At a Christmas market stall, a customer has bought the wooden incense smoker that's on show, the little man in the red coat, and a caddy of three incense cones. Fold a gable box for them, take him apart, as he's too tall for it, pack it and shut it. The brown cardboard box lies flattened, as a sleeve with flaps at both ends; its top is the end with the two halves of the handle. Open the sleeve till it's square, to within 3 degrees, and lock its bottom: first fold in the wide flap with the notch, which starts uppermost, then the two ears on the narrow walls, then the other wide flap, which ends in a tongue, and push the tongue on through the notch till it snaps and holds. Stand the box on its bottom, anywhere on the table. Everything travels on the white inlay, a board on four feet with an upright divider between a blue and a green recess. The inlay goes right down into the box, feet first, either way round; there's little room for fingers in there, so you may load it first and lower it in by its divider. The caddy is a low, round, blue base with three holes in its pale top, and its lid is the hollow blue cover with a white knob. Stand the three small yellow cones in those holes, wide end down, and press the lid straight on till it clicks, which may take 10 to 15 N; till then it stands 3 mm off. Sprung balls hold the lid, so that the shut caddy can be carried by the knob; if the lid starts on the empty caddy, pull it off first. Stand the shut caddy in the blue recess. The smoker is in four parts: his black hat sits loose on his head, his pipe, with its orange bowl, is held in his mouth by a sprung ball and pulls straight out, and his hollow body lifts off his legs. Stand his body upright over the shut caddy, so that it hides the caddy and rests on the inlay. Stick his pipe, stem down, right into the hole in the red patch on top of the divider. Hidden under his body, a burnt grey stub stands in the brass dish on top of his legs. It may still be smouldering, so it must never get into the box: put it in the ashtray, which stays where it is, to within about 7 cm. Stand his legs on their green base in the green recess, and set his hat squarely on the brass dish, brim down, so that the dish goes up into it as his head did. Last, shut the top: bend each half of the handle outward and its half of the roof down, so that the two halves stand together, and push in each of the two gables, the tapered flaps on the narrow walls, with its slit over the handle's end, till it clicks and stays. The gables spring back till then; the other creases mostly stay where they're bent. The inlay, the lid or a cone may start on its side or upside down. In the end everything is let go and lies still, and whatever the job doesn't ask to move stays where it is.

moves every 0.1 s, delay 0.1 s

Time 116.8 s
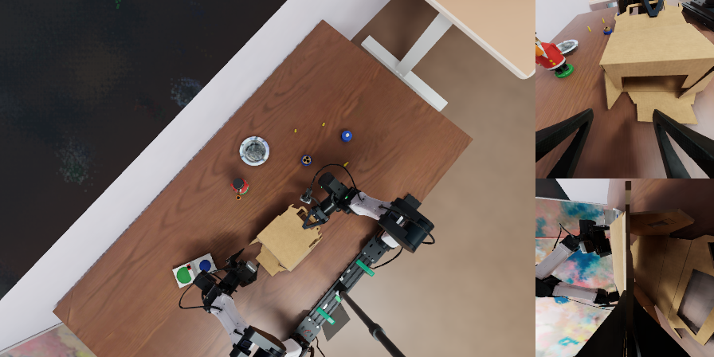C582 R530812251427528438521596520003 L482817225552553567572515432075

R509502484497496499498 L511498501499498495500
R511502482497496500498 L511498500499499496500
R513502480497496500498 L511498499499500497500
R514502479496495500498 L510497500
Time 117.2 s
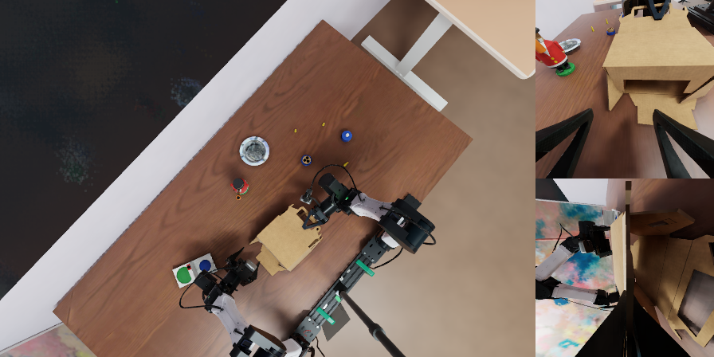C582 R530812250427529438522596520003 L483818226552551568574512434075

R512502480496495500498 L507496500
R511502482496495500498 L503495501
R509501483496495501498 L501495501
R507499485497495502498 L500497501
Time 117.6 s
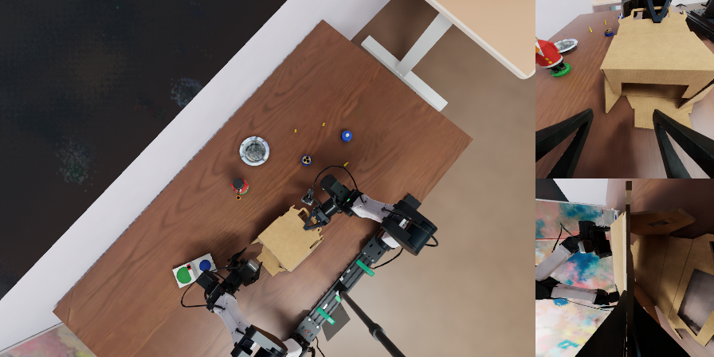C582 R531812250427529439522596520003 L485817226553551568574510434075

R507499485497495502498
R507499485497495502498
R507499485497495502498
R507499485497495502498
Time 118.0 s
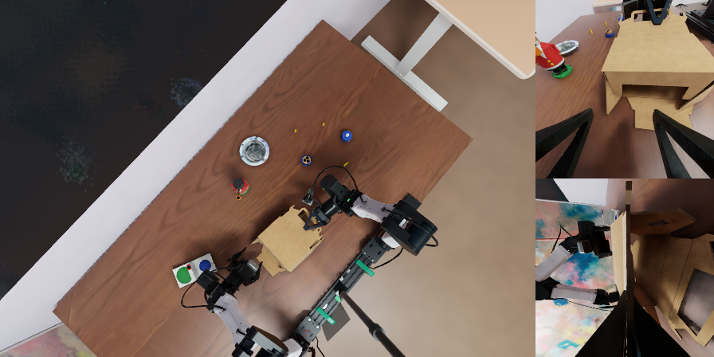C582 R531812250426529439522596520003 L485816226553551568574510434075

R507499485497495502498
R507499485497495501498
R507499487497495501498
R506499488497496501498
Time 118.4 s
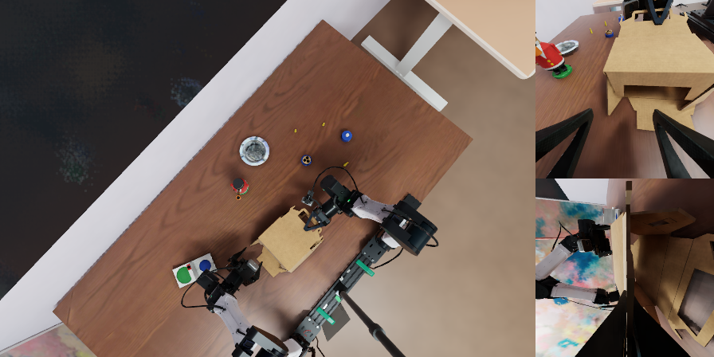C582 R532812249427529438521596520003 L485816226553551568574510434075

R505499490498497501498
R505499491498497501498
R503499494498498501498
R502500497
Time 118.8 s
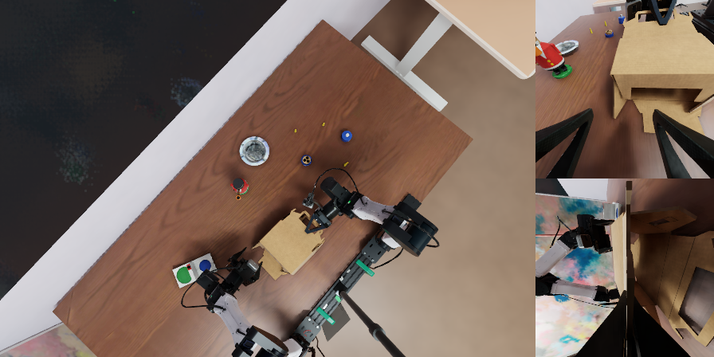C582 R533812246428528436520596519003 L485816226553551568574510434075

R501500498
hold
hold
hold
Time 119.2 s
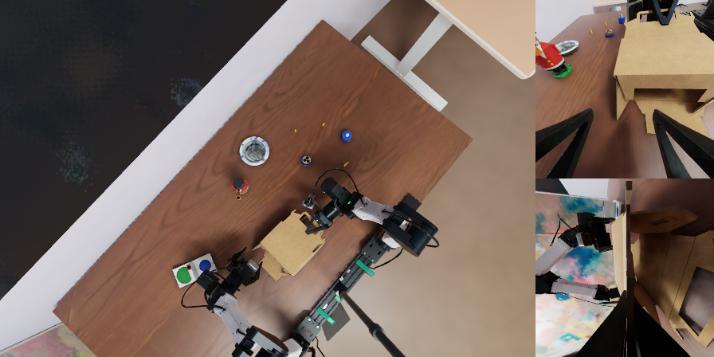C582 R533812246428527436520596519003 L485816226553551568574510434075

hold
L503501496
L506502492498500499500
L515503483496500497500
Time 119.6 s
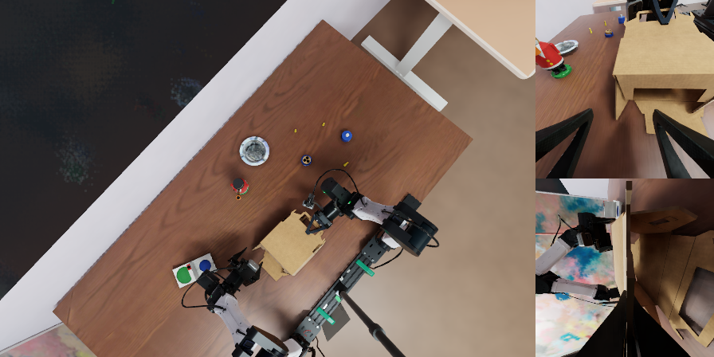C582 R533812246428527436520596519003 L486817225553551568574510434075

L520503476494500496500
L524505469493501495500
L524507467492501496500
L515506474494501499500
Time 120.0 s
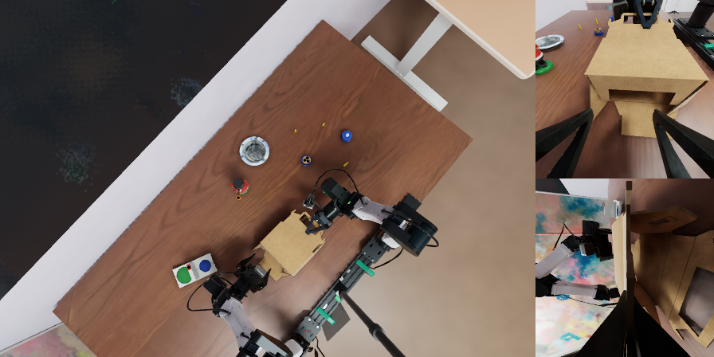C582 R533812246429527435519596519003 L494818218558551564574500433075

L515506473494500499500
L518507470493500498500
L515507473493500498500
L515509475493500498500
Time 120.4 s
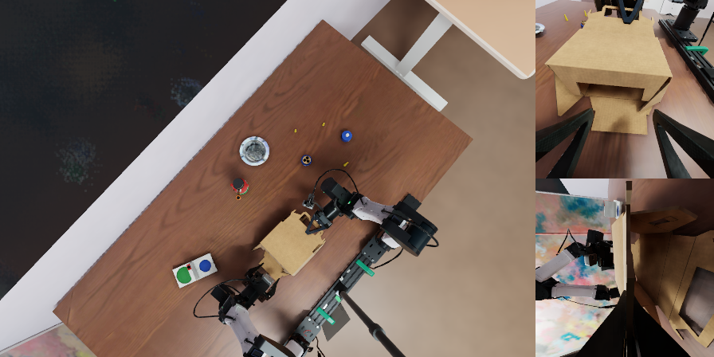C582 R533812246429527435519596519003 L502819210561552560573492432075

L516511475493500498500
L519519481494500498500
L517525490496500499500
L516525499497500500500
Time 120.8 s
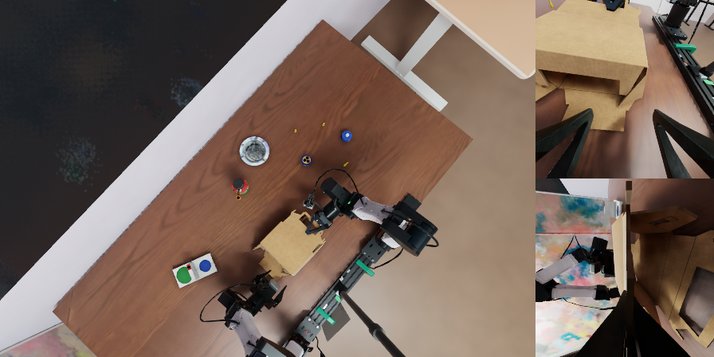C582 R533812246429527435519596519003 L507823204562553558573488433075

L518524502495499497500
L520518506494499494500
L520513509493498493500
L520508511493497492500
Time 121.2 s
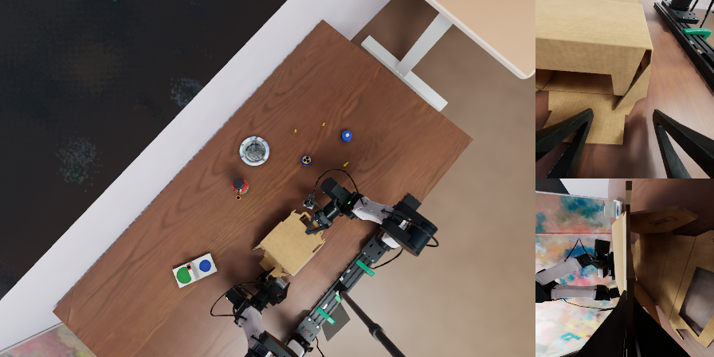C582 R533812246429527435519596519003 L512829207560555558572494431075

L520507512493496492500
R500498501 L510505509493496492500
R500497501 L501505506491496493500
R500497499499499500498 L494505505493496496500
